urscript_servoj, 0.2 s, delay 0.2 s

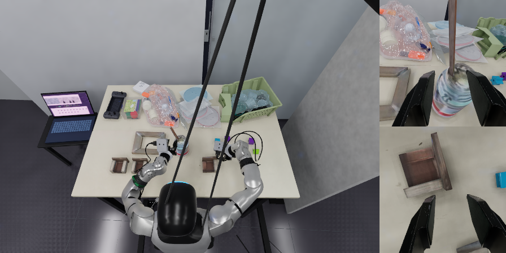R joints -80 -66 81 30 41 10 65, 346 -188 79, 16 44 -88, 97 -21 7, 39. L joints -45 38 -23 -24 -85 37 55, 382 62 174, 93 -24 -28, -17 -95 24, 37. Camera -97 -40 1034, 55 1 -84, 0 -100 -1
servoj([-1.3901, -1.1457, 1.4068, 0.5205, 0.7124, 0.1792, 1.1432]) # right
rq_move(130) # right
servoj([-0.7916, 0.6704, -0.3961, -0.4193, -1.4784, 0.6397, 0.9539]) # left
rq_move(137) # left

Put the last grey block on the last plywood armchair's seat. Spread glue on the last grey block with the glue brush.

servoj([-1.1948, -1.3430, 1.3224, 0.3317, 0.9302, 0.1971, 0.8339]) # right
rq_move(126) # right
servoj([-0.8034, 0.6685, -0.3942, -0.4118, -1.4845, 0.6422, 0.9432]) # left
rq_move(135) # left
